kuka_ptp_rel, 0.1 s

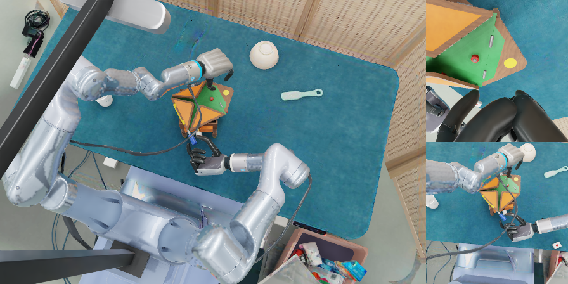R joints 66 -93 -23 -54 -133 76 -118, 302 -20 157, 67 74 0, -53 47 -71, 41, tips -23 87 122, -41 119 147, -39 76 93, -50 75 74, -64 75 60. L joints -119 -76 22 -83 8 25 10, 493 -42 229, -20 -32 -93, 86 -51 -1, 41, tips 13 91 126, 34 122 150, 30 72 85, 43 78 70, 57 75 56. Camera 7 -193 1224, 28 10 -95, 34 -94 0

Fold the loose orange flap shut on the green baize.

R: PTP_REL {A1 -0.96, A2 0.89, A3 -0.41, A4 -1.47, A5 -0.46, A6 0.01, A7 -1.48}
R: GRIP(46.7)
L: PTP_REL {A1 3.12, A2 3.35, A3 -1.97, A4 -4.01, A5 4.91, A6 1.10, A7 -0.38}
L: GRIP(46.8)
